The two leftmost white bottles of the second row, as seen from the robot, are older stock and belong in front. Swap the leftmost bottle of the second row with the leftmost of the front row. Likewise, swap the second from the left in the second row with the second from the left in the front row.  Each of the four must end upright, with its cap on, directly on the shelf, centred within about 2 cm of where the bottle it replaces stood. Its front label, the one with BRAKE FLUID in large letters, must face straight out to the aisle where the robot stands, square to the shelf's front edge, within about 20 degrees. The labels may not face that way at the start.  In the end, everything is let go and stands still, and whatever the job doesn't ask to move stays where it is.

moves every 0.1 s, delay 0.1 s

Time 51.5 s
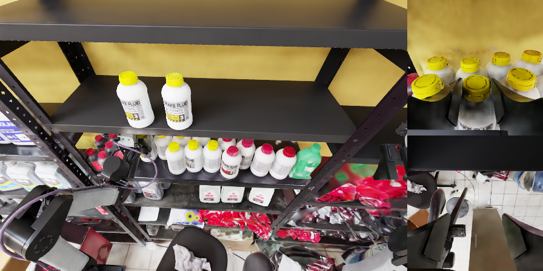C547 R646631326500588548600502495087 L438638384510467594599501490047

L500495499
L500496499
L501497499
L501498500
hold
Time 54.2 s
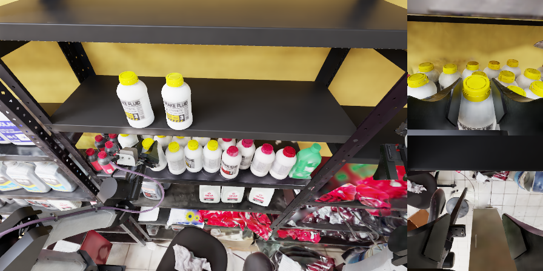C547 R646631326500588548600502495087 L451626362512456589598494483047

L510538497493503508490
L509542499492502509490
L510545500491503510490
L510543499491503510490
L509539498492503509490
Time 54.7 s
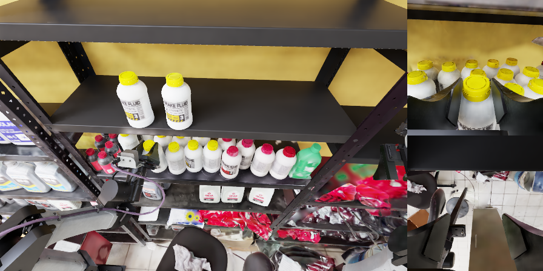C547 R646631326500588548600502495087 L451629361512457590599494484047

L509536498493503509490
L509535498493503508490
L509535498493503508490
L509535498493503508490
L508530499494503508490
L506518500496502505490
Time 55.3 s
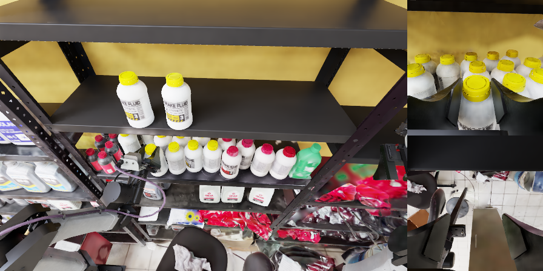C547 R646631326500588548600502495087 L452636361515463592599498483047

L504506500499502503490
L504502500
L504502500
L503502500
L502503500
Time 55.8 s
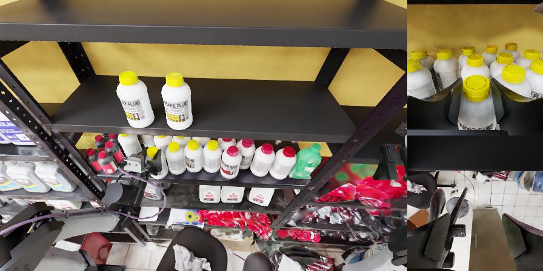C547 R646631326500588548600502495087 L453637361517463591598500481047

L501503501
L500503501
L500502501
hold
hold
L499501500499499500519
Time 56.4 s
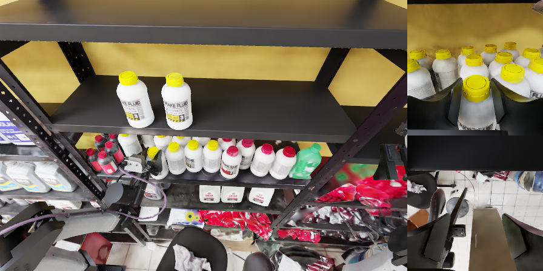C547 R646631326500588548600502495087 L454638361518463591598500481047

L499501500499499500519
L499501500499499500517
L501510502496499503500
L502515504494499505500
L502515504494499505500
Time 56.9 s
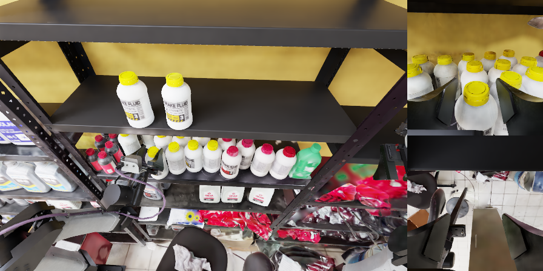C547 R646631326500588548600502495087 L453634360516458589598497481065

L501515504494499505500
L499512499493498505500
L497507493493498506500
L492500481495497504500
L486498473496495502500
L481509472495492503500
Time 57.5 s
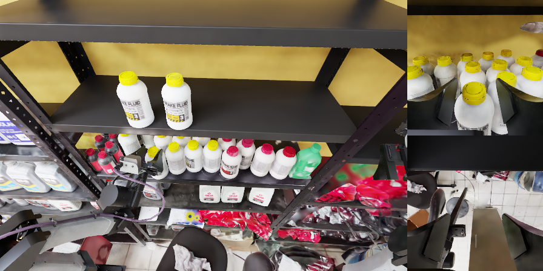C547 R646631326500588548600502495087 L453629354517458589598497480065

L477519476493489505500
L470523486493486506500
L465521493493484506500
L459520499494483505500
L457520502494484505500
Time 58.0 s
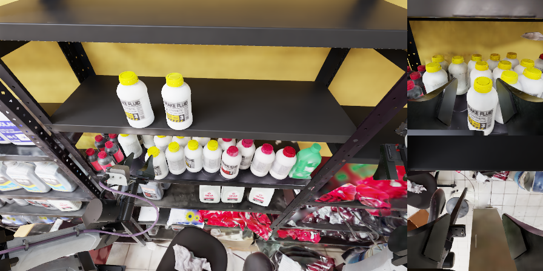C547 R646631326500588548600502495087 L444627346506459591600497492065

L455521506494484505500
L453520510494484504500
L459520518495485503500
L465521525495487503500
L475522533495489503500
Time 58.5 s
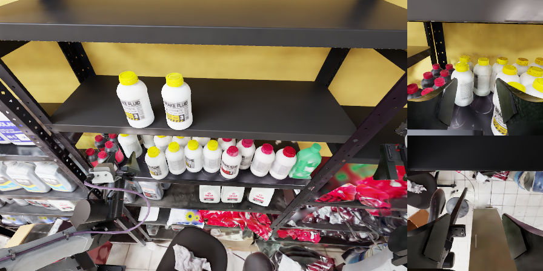C547 R646631326500588548600502495087 L426629352487460591599498513065

L484518538496491502500
L493509539499494500500
L495502536501495498500
L496501528502497498500
L496503523501497498500
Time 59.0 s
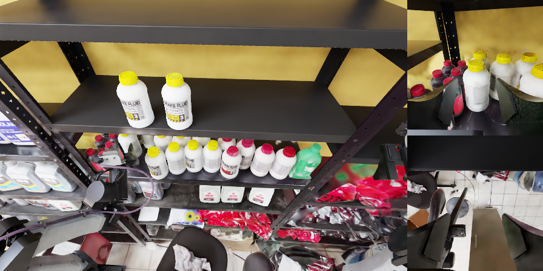C547 R646631326500588548600502495087 L423633364479463591597501523065

L496505520501497498500
L497506519500497499500
L496507516500497499500
L495507512
L495507511
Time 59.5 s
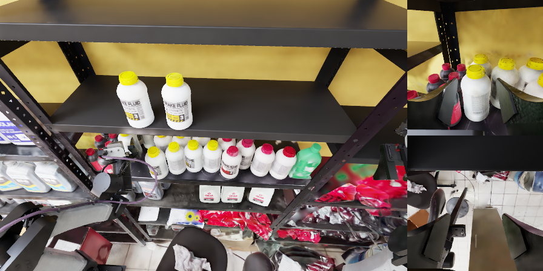C547 R646631326500588548600502495087 L422633370476462589596501526065

L495508512499497499500
L496509513499497500500
L496510513499497500500
L494510511498497500500
L494508508498497499500
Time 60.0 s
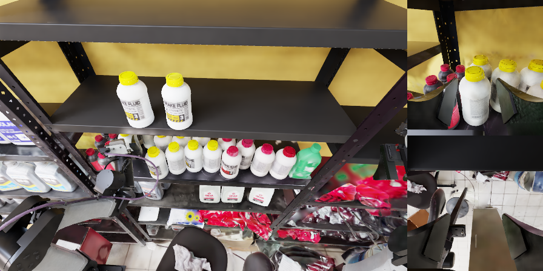C547 R646631326500588548600502495087 L422634373475462589596501528065

L494507506
L495509505
L495511505498498500500
L494510505498498500500
L495509504
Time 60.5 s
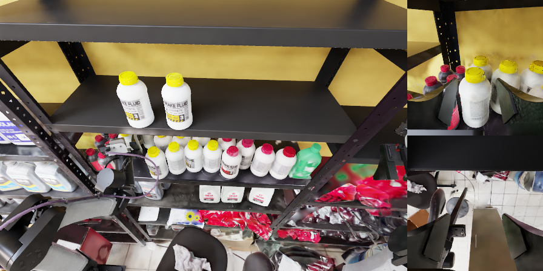C547 R646631326500588548600502495087 L421635374474463589596501529065

L497505502
L499502500
hold
hold
hold
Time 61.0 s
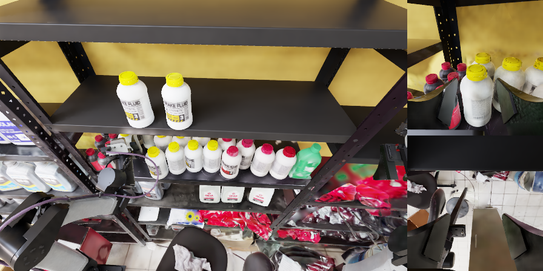C547 R646631326500588548600502495087 L421635374473463589596501529065

hold
hold
hold
L499502508
L498503516499502500500
L496502524
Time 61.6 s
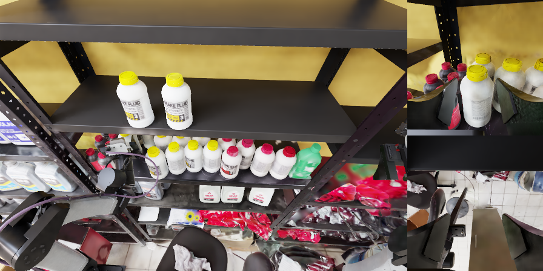C547 R646631326500588548600502495087 L419636377471463588595499531065

L498500525500503501500
L503502521499504502500
L505506519498504503500
L505506516498504503500
L504505516498504503500
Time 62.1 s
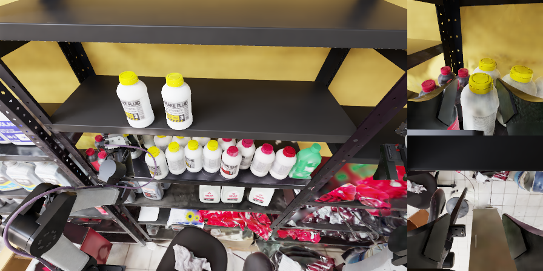C547 R646631326500588548600502495087 L416636383470462587595498532065

L504504514498504503500
L505503511498504503500
L505506510497503503500
L505509510497503503500
L504511511497503503500
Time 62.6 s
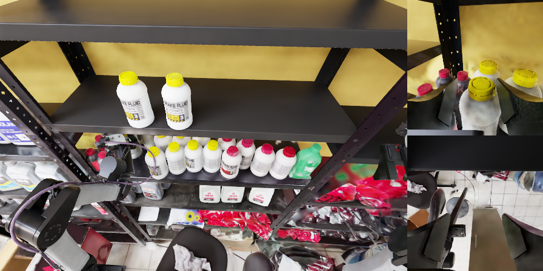C547 R646631326500588548600502495087 L415636386470462587595498532065

L504509509497503502500
L505504506498503502500
L506501504499503502500
L506502504499503502500
L506502504498503502500
L505501504499503502500
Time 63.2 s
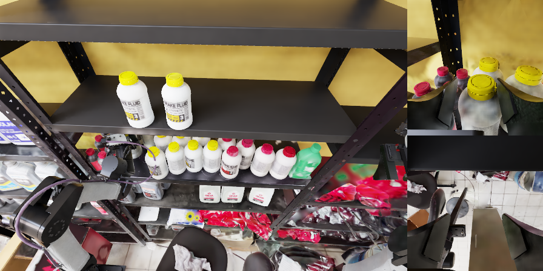C547 R646631326500588548600502495087 L415638388470463588595498532065

L505501503499502502500
L503502502
L502503502
L501503501
L500502501
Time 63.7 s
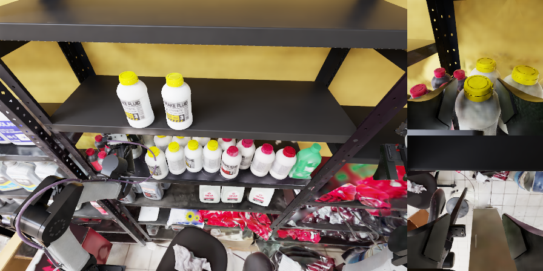C547 R646631326500588548600502495087 L416638388472463589596500530065

hold
hold
hold
L499500500500500500460
L500499500500500500460
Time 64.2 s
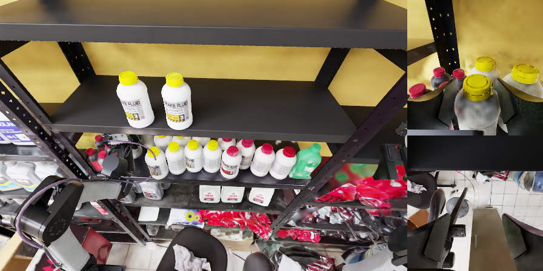C547 R646631326500588548600502495087 L417638389473463589596500529049

L499501499499499500460
L498503499499499500460
L498503499499499500460
L498503499499499500460
L498502499
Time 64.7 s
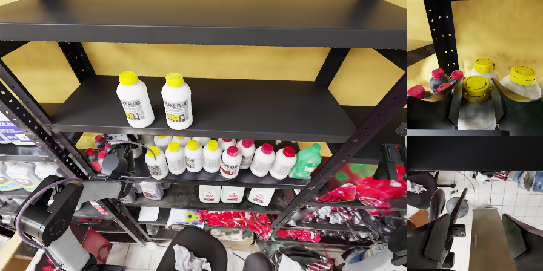C547 R646631326500588548600502495087 L417638389473463589596499528046

L498502499
L498496499
L498490499
L498490499
L498491499
L498491498
L498491498
L498491498
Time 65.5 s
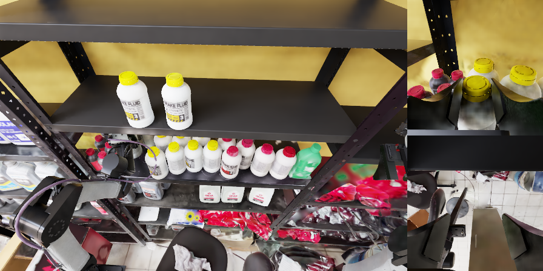C547 R646631326500588548600502495087 L417638389474464589596500528046

L498490498
L498491498
L498491498
L499491498
L499491498
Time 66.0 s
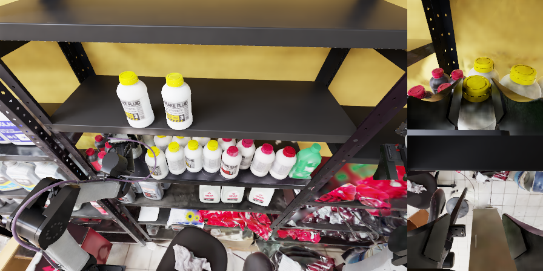C547 R646631326500588548600502495087 L417638389474466590596501528046

L499491499
L499491499
L499491499
L499492498
L499492498
L499492499
L499492499
L499492499
L499492499
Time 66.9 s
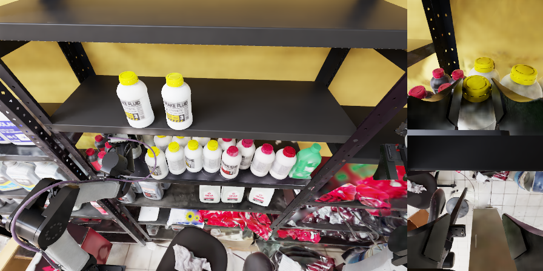C547 R646631326500588548600502495087 L417638389473466590596502529046

L500493499
L500493499
L500493499
L501493499503501499490
L501493499503501499490
L501493499503501499490
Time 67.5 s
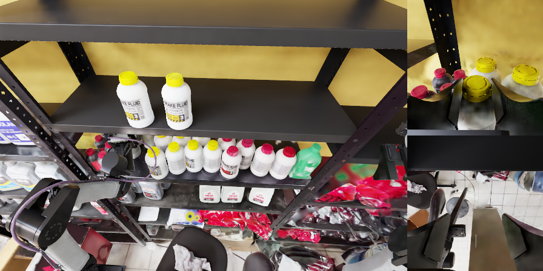C547 R646631326500588548600502495087 L416638389472466590595502530046

L501493499503501499490
L501494499503501499490
L502494499503501498490
L502494499503501498490
L502494499503501498490
L506494492503503498490
L510494485503504498490
L514497477502505499490
L517502470500506499490
